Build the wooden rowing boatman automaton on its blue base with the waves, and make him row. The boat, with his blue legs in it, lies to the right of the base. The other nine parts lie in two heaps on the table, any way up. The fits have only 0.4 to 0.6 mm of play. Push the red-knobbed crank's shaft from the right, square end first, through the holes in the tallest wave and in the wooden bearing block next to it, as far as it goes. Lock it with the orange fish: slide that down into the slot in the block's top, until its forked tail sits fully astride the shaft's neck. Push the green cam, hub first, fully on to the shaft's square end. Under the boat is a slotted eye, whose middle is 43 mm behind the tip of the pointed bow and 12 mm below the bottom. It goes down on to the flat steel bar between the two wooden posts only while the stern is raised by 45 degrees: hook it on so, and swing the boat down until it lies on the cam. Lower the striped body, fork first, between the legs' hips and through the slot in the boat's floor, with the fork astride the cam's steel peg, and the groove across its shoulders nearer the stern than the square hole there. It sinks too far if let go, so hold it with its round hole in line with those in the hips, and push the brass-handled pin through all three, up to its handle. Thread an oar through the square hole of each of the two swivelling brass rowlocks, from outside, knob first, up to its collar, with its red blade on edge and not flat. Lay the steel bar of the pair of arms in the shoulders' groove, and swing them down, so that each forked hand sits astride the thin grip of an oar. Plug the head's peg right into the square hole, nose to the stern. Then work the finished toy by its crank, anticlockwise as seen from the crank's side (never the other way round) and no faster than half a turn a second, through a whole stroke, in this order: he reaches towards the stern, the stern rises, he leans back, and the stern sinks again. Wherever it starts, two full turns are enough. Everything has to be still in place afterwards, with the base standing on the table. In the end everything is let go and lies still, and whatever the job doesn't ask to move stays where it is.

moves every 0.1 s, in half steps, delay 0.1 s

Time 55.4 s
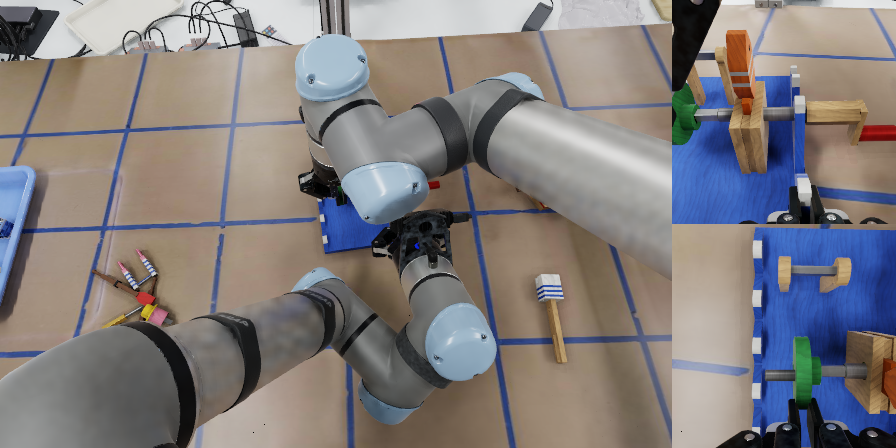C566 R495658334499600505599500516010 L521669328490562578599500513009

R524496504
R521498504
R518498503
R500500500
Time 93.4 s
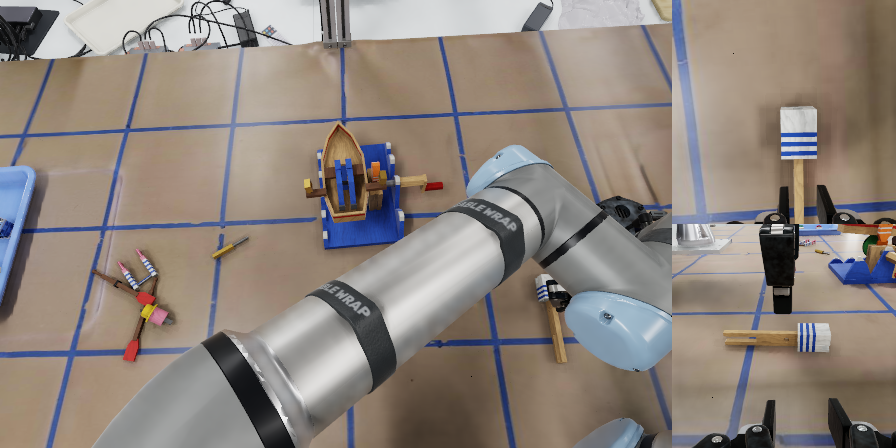C566 R619667290409542498499501600040 L583665286500600500600500495022

L500568500
L500562500
L500552500
L498542501
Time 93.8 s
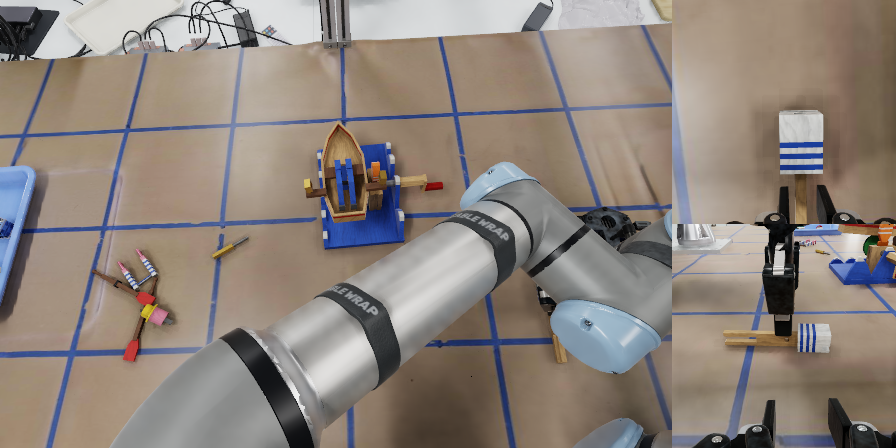C566 R619667290409542498498500600040 L583673286500600500600500495022

L498530501
L498520501
L500512500500500500477
L500508500500500500477
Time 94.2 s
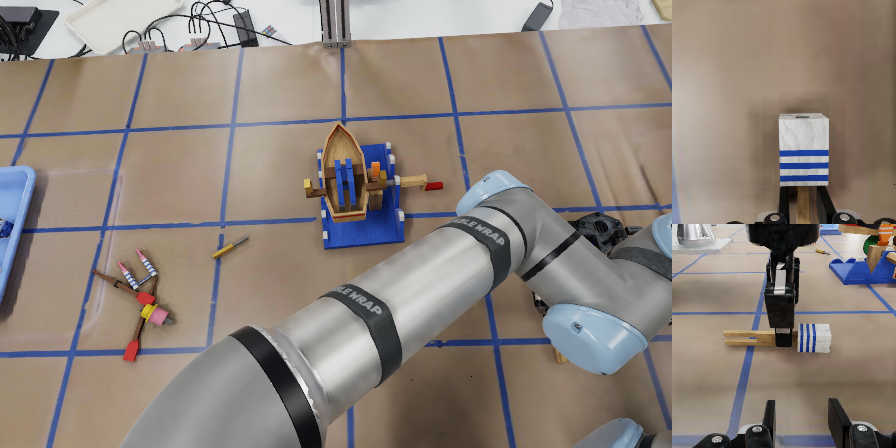C566 R619667290409542498498500600040 L583676287500600500600500495022

L500506500500500500477
hold
L500500500500500500490
L499500498500500500492
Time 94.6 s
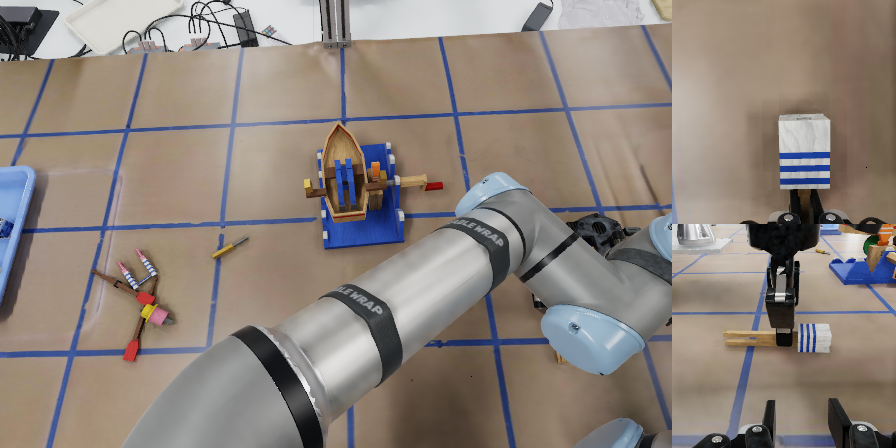C566 R619667290409542498498500600040 L583677287500600500600500495009

L499500498500500500492
L499500498500500500492
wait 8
R472488503495498496500 L497468499
R444474508490496492500 L495438499
R398454513482494485500 L443414499497508499492
R363438518477494481500 L399392503492514495492
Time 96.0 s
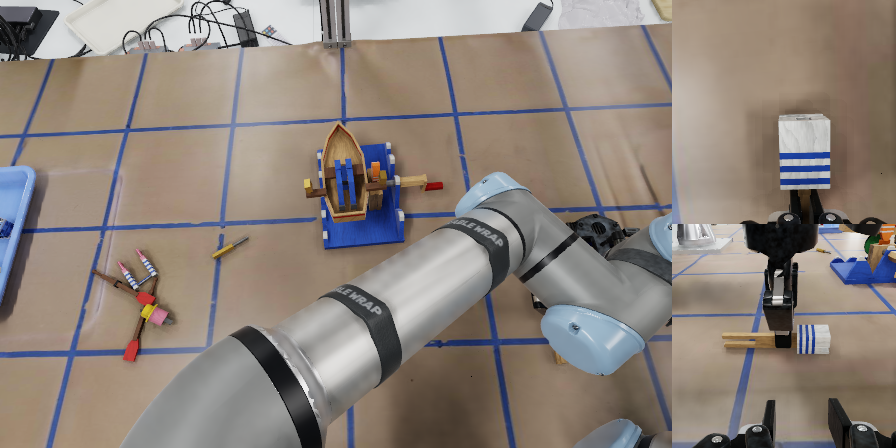C566 R617666291410543497498502600040 L583676286499600499600501495009

R335424521474494476500 L350392504489524493492
R319418521474494473500 L317398504484532489492
R308414523475496475500 L299402505482540485492
R304412523477496474500 L289406504480544482492
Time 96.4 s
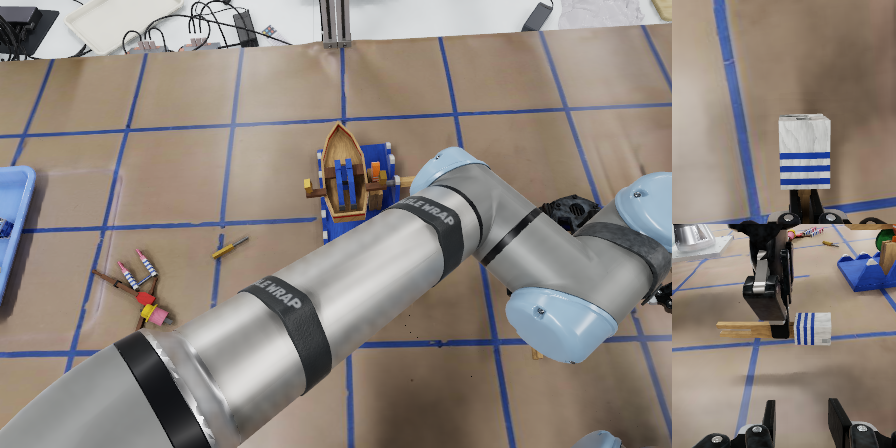C566 R599657293414551490496513599040 L567664287501600495599498486009

R301410523478498476500 L283408505479548477492
R301410523481498476500 L283410505479552473492
R300408521482498478500 L282412506480556468492
R300408521484498482500 L282414506482558462492
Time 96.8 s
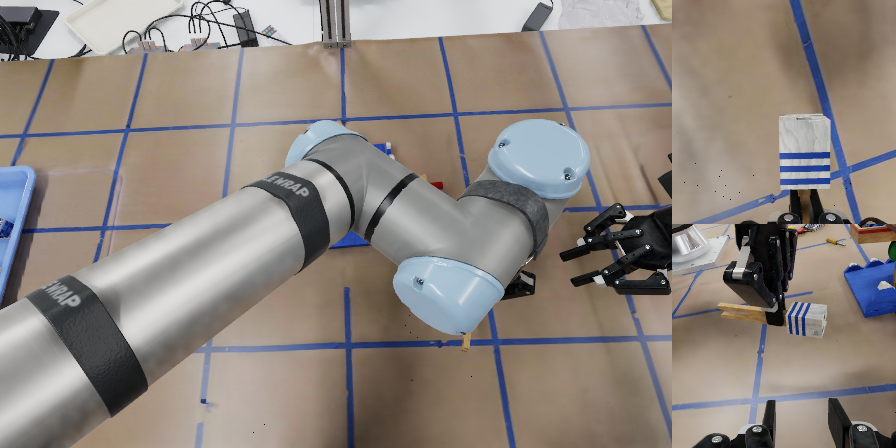C566 R575647297420558484496523597040 L541654288507599485594488468008

R300408521485498483500 L284414510484564451492
R301406523488500484500 L285416512488568442492
R301406523489500486500 L297422516497572429492
R301406523488500488500 L309428518504576418492
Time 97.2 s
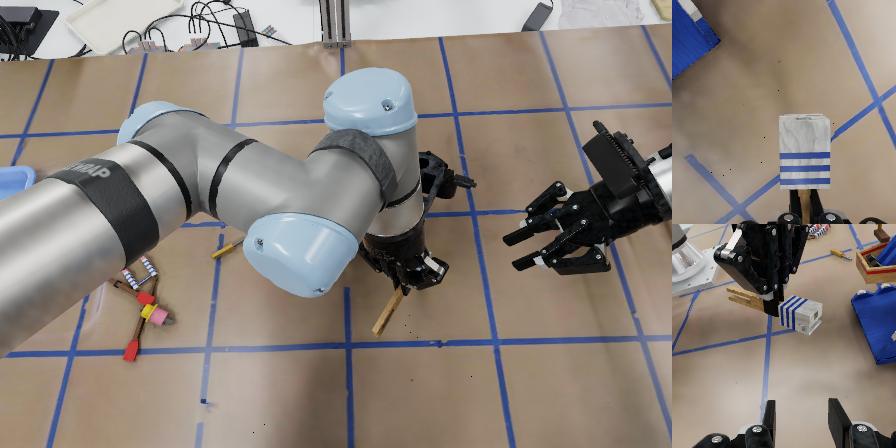C566 R552636300425563479498529596040 L515644290520594474578469447008

R303408522489500490500 L346442521518574410492
R307410521489500493500 L380454522529572405492
R329440511491500494500 L428472525543566401492
R351470502493500497500 L466488528553560402492
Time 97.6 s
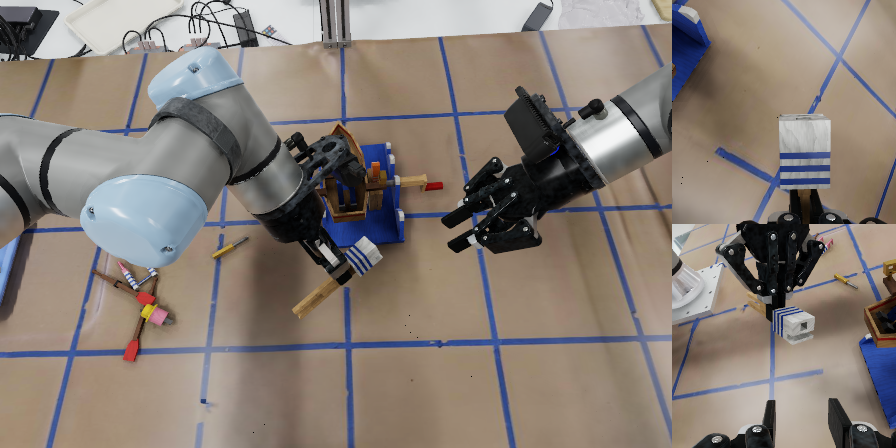C566 R528625303428565476499534594040 L495638292543584467543449425008

R395490496 L513504525554546416492
R431500495 L548518525552534431492
R463502497 L548516518537522454492
R480502498 L540514511523512472492
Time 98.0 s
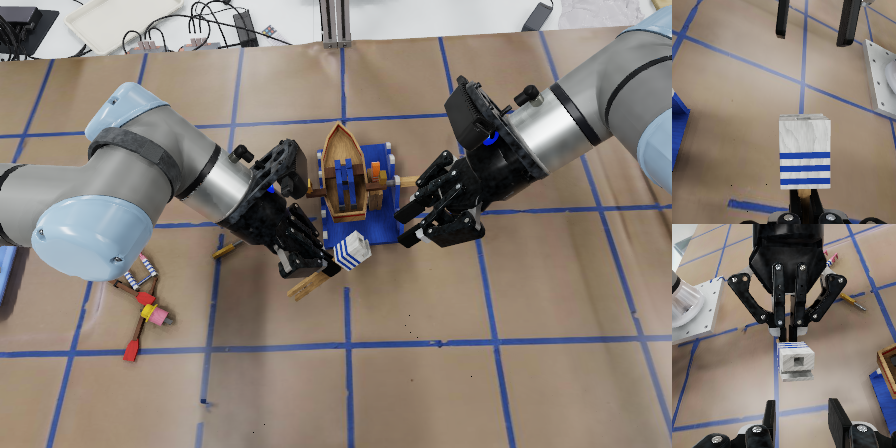C566 R514622303429566475500536593040 L494638295565571472508457410008

R490500499 L524506504512506486492
R495500499 L513502502506504491492
L507498500
L504498500
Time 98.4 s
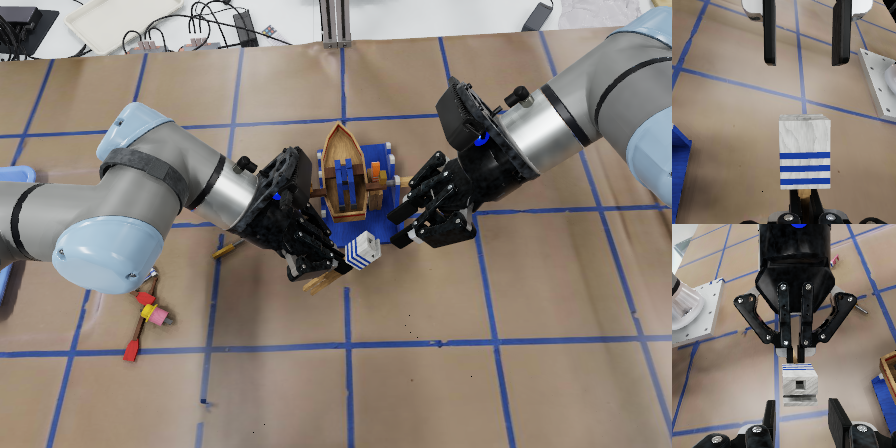C566 R512622303429565475500536593040 L498639296570567474501464407008

hold
hold
hold
hold
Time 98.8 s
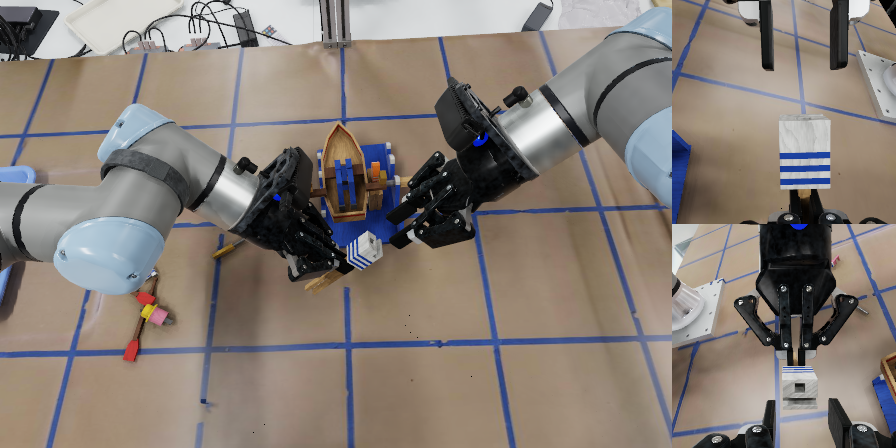C566 R512622303429565475500536593040 L498639296571566474500464407008

hold
R488512496
R475524490501498497500
R464534487
R456542482
R457540484
R461536486
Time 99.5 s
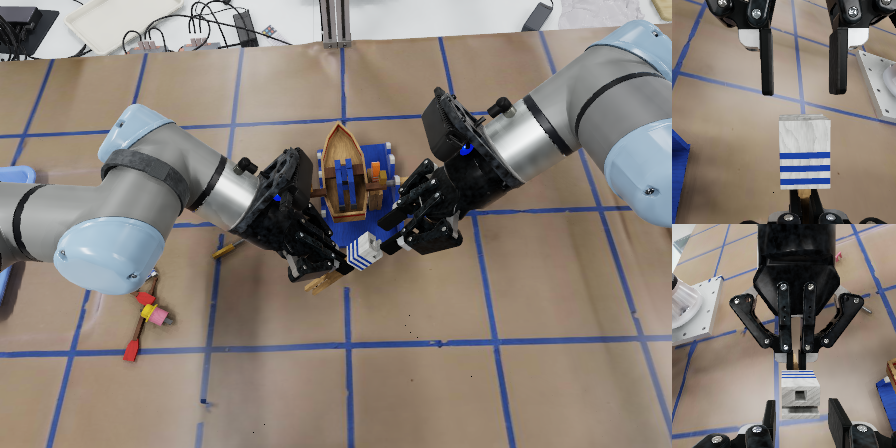C566 R509626301429566474499536593040 L498639296570566474500464407008

R469530488
R475524490
R481516493
R488510496
